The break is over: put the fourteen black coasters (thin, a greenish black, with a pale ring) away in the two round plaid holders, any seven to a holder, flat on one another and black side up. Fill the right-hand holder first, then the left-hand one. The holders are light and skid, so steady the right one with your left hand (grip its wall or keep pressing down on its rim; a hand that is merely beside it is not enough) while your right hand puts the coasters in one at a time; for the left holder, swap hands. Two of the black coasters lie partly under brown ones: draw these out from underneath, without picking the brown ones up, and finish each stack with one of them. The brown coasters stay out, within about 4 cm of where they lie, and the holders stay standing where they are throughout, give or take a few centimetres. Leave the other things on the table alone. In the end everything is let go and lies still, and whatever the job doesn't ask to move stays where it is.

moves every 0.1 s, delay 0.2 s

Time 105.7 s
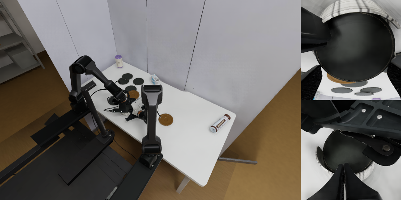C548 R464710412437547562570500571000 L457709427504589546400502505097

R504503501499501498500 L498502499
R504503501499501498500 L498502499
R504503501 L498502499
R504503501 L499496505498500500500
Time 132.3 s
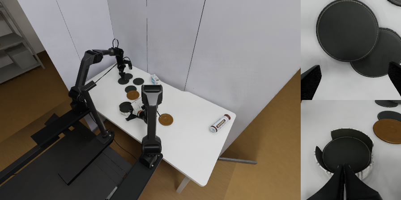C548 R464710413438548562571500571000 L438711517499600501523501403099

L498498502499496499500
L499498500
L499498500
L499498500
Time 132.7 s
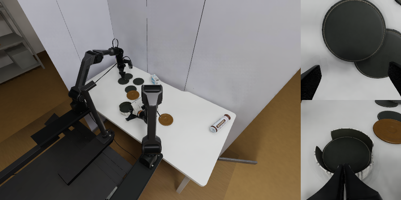C548 R464710413438548562571500571000 L438711519499600501527502404099

L499498500
L499498500
L499498500
L499498500
L499498500
L499498501
hold
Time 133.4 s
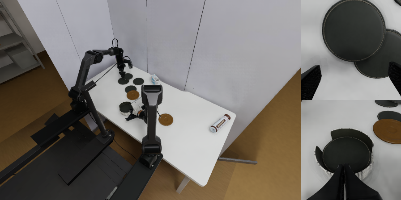C548 R464710413438548562571500571000 L437711519499600501528501404099

hold
hold
hold
L501507500499500499500
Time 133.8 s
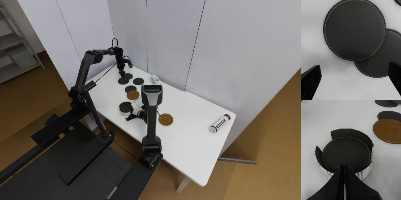C548 R464710413438548562571500571000 L437710519499600500529500404099

L501514500497500499500
L502520500497501499500
L502522501497501499500
L503517502
L505513503
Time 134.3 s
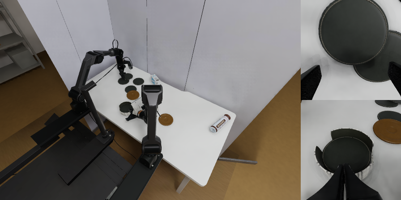C548 R464710413438548562571500571000 L437715518500600496530497405099

L508507504
L512503506
L513501506
L514500504
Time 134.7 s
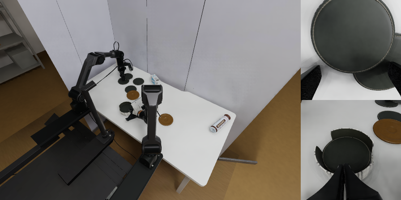C548 R464710413438548562571500571000 L438719519500600494531495405099

L511501501
L508502499
L505502498500501500481
L504501498500501500481
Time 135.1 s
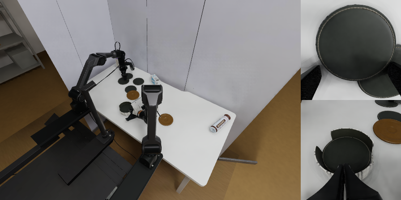C548 R464710413438548562571500571000 L441719521501600496530496405099

L503502499500501500488
L503501499500501500488
L503501499500501500488
L503492498501501499490
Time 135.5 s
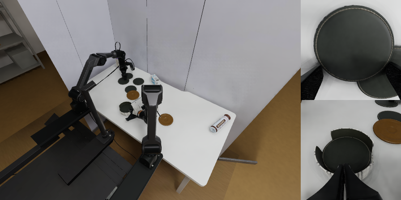C548 R464710413438548562571500571000 L441720521501600496530496405093

L503483497
L502479487501509500490
L501478478500517501490
L501483471500524502490
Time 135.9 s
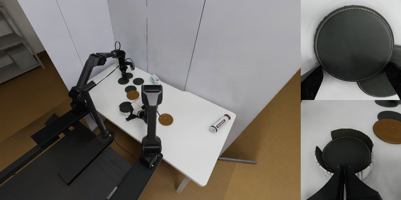C548 R464710413438548562571500571000 L441718521501600496530496405093

L501488468500527502490
L500491469501528502490
L500491471503528502490
L500491473504528501490
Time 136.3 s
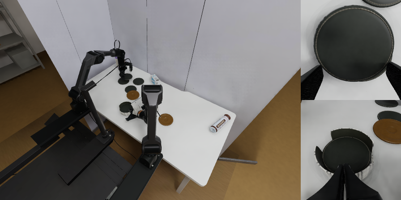C548 R464710413438548562571500571000 L441713510498600493508493401093

L500491473504528501490
L500491472504528501490
L499492472503528501490
L499492472503528501490
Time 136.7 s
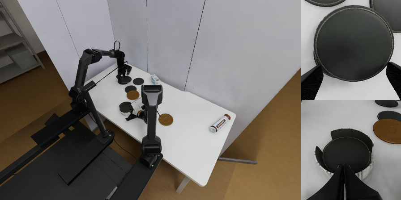C548 R464710413438548562571500571000 L440710500495600495480494402093

L499492472503528501490
L499492472504528501490
L499492471504528500490
L500492471504528500490
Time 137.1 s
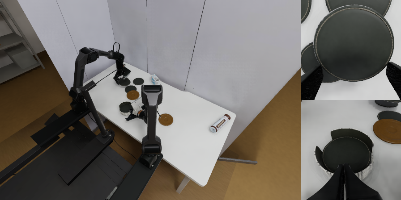C548 R464710413438548562571500571000 L439708490493600497453494412093

L500492471504528500490
L502493468504528501490
L503494465505527501490
L507495462505526501490
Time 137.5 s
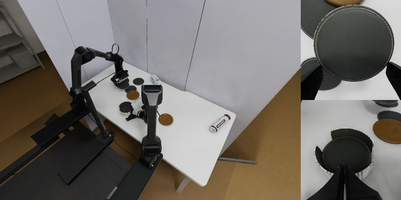C548 R464710413438548562571500571000 L439705480493600502430497429093

L511496461506524501490
L511497468505520501490
L512498467506517501490
L513499465506516501490
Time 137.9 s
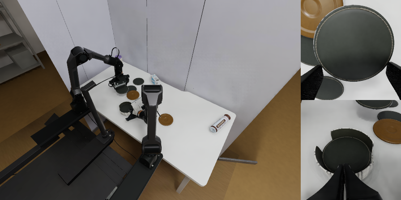C548 R464710413438548562571500571000 L441704467493599507414497449093

L515499462507516501490
L511500474505511500490
L512500474505511500490
L513499471506512500490
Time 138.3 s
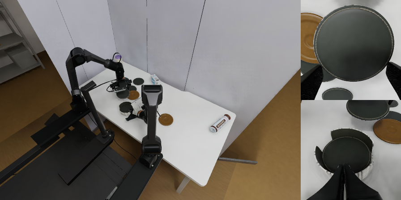C548 R464710413438548562571500571000 L446703456493599513406498465093

L514499468506513500490
L511500472505511500490
L505501483504507500490
L503502487503506501490
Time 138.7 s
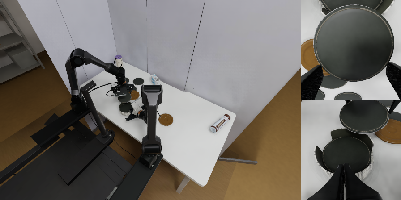C548 R464710413438548562571500571000 L450703446495598519403499476093

L503502487503506501490
L503502486503506501490
L502502488503506501490
L501502490503505501490
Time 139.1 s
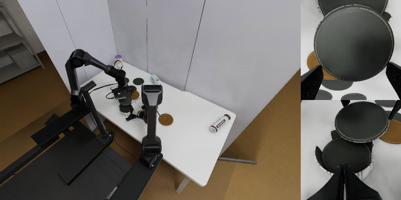C548 R464710413438548562571500571000 L453703441497597522402501482093

L501503491502505502490
L500503492502505502490
L501502492502505502490
L501501493502504501490
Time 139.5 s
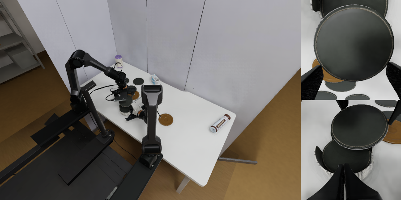C548 R464710413438548562571500571000 L454703438497597524401501486093

L501501496502503501490
hold
hold
hold
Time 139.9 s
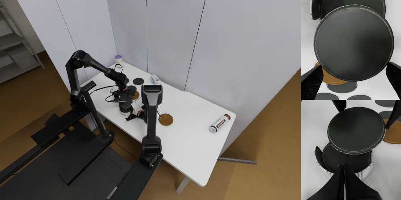C548 R464710413438548562571500571000 L454703436497597525401500488093

hold
hold
hold
hold
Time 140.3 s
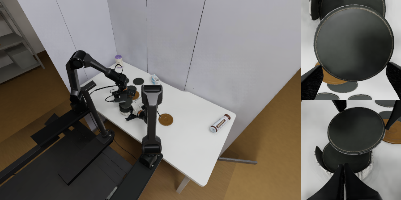C548 R464710413438548562571500571000 L454703436497597526401500489093

hold
L500506496
L501511493501500501490
L501514489
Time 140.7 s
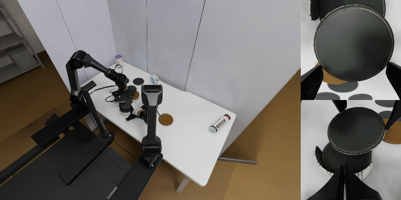C548 R464710413438548562571500571000 L454704436497596526401500490093

L502516487501500500490
L502513487
L501510488
L500507489
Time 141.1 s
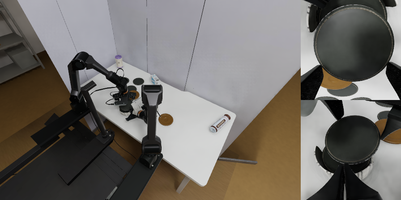C548 R464710413438548562571500571000 L455707433496596528401498489093

L500505490
L500505492
L500504493
L500503495
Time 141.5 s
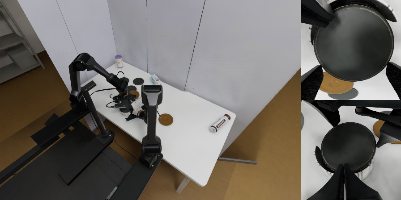C548 R464710413438548562571500571000 L455709429496596528401499489093

L500503497
L500502498500501499514
L500502499500501499508
L500502499499500499506
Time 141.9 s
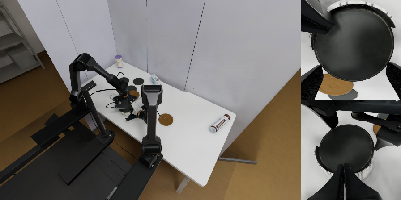C548 R464710413438548562571500571000 L455709428496596528401499489094

L499502499
L499502499
L499502499
L498497505497500500500
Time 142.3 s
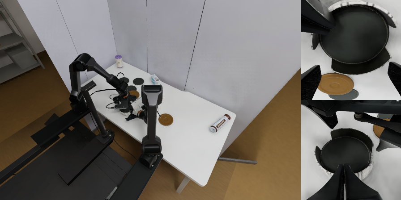C548 R464710413438548562571500571000 L456709428496596529401499490099

L497491512495500499500
L495486524492499499500
L493484533491497498500
L493486532491497498500
L492490534493495498500
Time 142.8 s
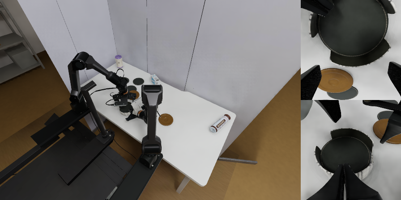C548 R464710413438548562571500571000 L454707433496597524401499488099

L491494536494494498500
L490497540494493498500
L494497528496495498500
L495497528496495497500
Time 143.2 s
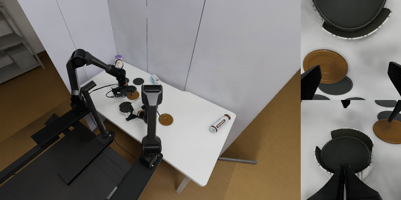C548 R464710413438548562571500571000 L451705445495598516402498482099

L494498532496494497500
L492499539495492497500
L494500529497494497500
L493502528497494498500
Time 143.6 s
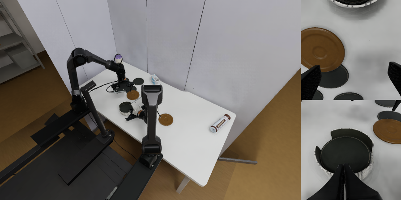C548 R464710413438548562571500571000 L448704456495599512403498474099

L492502532496494498500
L491502539496493497500
L492502529497495498500
L492502528497495499500
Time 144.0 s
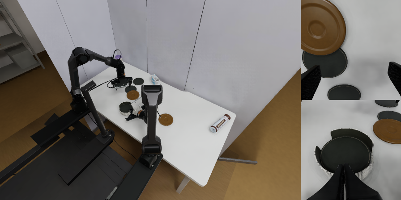C548 R464710413438548562571500571000 L446705467496600509406499467099

L492503531497494499500
L490503538496492498500
L491503528497494498500
L491503528498494498500
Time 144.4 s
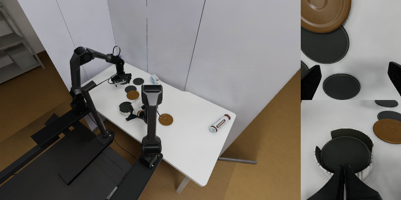C548 R464710413438548562571500571000 L443705478497600506408500460099

L491504531498493499500
L490504538498492499500
L491503528498494499500
L490503528498494498500
